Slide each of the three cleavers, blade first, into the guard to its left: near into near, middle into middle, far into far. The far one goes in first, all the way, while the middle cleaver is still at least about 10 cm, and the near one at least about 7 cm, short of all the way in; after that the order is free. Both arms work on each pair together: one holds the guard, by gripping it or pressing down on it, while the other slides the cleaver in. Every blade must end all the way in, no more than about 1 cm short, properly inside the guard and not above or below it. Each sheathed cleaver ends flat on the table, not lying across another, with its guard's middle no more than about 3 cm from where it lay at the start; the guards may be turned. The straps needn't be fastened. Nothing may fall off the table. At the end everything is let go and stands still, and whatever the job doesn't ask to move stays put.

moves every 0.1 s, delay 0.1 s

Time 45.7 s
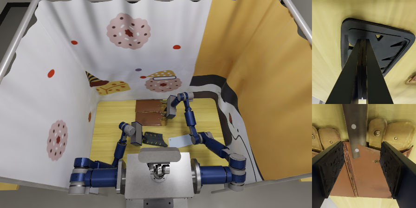C562 R517831403475597509494508400040e564780335 L479841354541591503496499600000e437806291

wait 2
R503500499e501501500
R510503496499500501500e506507497
R521506492498500503500e512514493
R532508488498500504500e517521489
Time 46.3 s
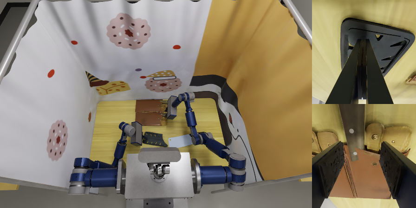C562 R519832402474596508494507400040e566782334 L479841354541591503496499600000e437806291

R541510483499500503500e522526484
R548511477499499503500e526529480
R553510471500498502500e528529476
R555509466501497500500e530529472
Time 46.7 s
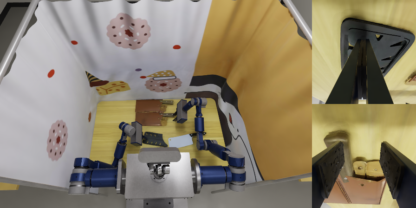C562 R538836394469595506495505400040e575793327 L479841354541591503496499600000e437806291

R555508462502495498500e531526470
R552506459502494497500e530523469
R547505458502494496500e528519470
R541503460502493495500e525515472
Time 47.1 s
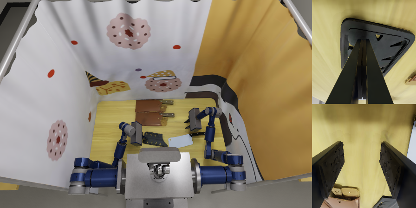C562 R560838379471596506503508400040e588803315 L479841354541591503496499600000e437806291

R533502465501493495500e521511477
R523501473501495495500e515507482
R514500484501497497500e509504489
R505500494e504501496
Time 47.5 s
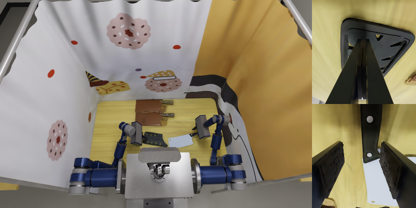C562 R572839366477597506513509401040e596808307 L479841354541591503496499600000e437806291

hold
hold
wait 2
R502502500 L500501500
R502504500499500499500 L501502500
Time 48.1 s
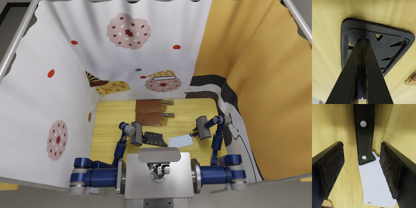C562 R573839365478597506513509401040e597808306 L479841354541591503496499600000e437806291

R502504499 L501502500
R502504499 L501502500500500499500
R502503500
R501503500 L501501500
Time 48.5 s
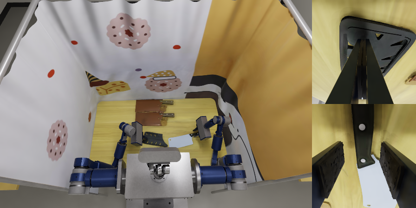C562 R574840365478597505514509401040e597808305 L480841354542591503496499600000e437807291

R501503500
R500503500 L500501500
R500503500
R500503500 L500501500
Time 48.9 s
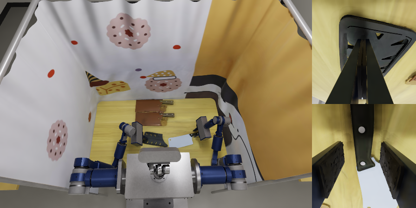C562 R574841365478597506513509401040e597808304 L480841354542591503496499600000e437807291

R500503500
R500502500 L500501499
R500502500
R500503500 L500501500
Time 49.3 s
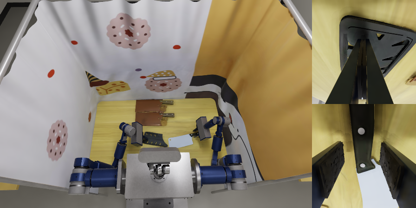C562 R574842365478597506513509401040e597808304 L480842354542591503496499600000e437807291

R500503500
R500503500 L500501500
R500502500
R500502500
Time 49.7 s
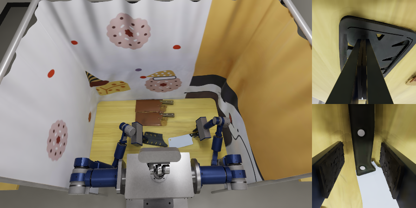C562 R574844365478597506513509401040e597809303 L480842354542591503496499600000e437807291

R500502500 L500501500
hold
hold
hold
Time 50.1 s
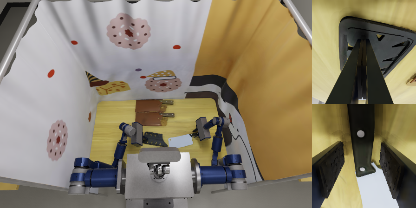C562 R574844365478597506513509401040e597809303 L480842354542591503496499600000e436807290

hold
R500501500500500499460 L500501500
R500501500500500499460 L500502500
R500500500500500500478 L500502500
R500500500500500500478 L500502500
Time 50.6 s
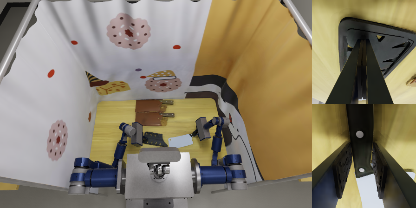C562 R574844365479598506514509401022e597809303 L480843354542591503496498600000e436807290

R500501500500500500478 L500503500
L500503500
L500503500
L500502500
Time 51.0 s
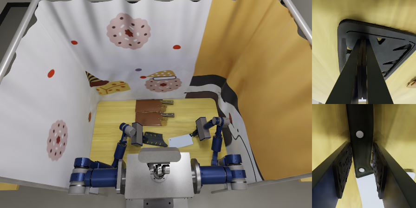C562 R574844365479598506514509401022e597809303 L480844354542591503496498600000e436807290

hold
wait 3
R501490500
R500479500
R500485501
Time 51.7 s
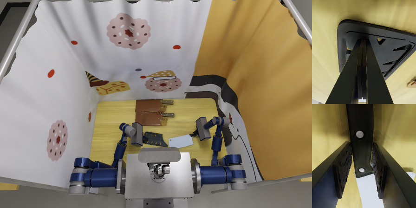C562 R575842365479598505514508401022e597809304 L480844354542590503496498600000e436807290

R500496501
hold
hold
R503503491500507501490e500504488
R512508472500521502490e499513461
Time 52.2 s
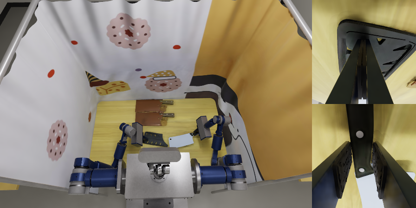C562 R575840365479598506512509401022e597808303 L480844354542590503496498600000e436807290

R520511455500530501490e498516441
R518509460500525499490e498510449
R508504481500511499490e499504477
R501500496
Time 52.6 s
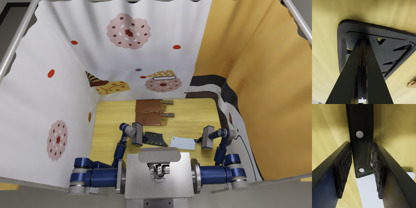C562 R582843350482598513478509403022e598813287 L480844354542590503496498600000e436807290

hold
hold
hold
R497501502
R493502503500499501490
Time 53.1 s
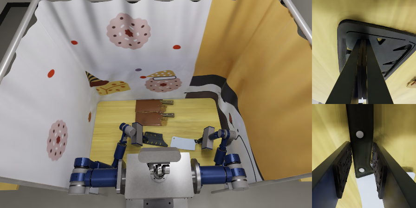C562 R582843350483598513478509403022e598813285 L480844354542590503496498600000e436807290

R492501503
R493500502
R493500501
R493500501
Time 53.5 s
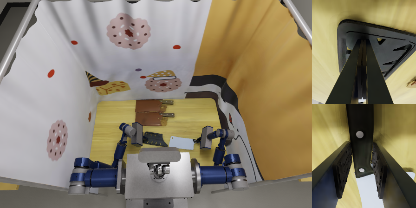C562 R579844351482597513478509403022e596813286 L480844354542590503496498600000e436807290

R494500501
R495500501
R495500501
R495499501
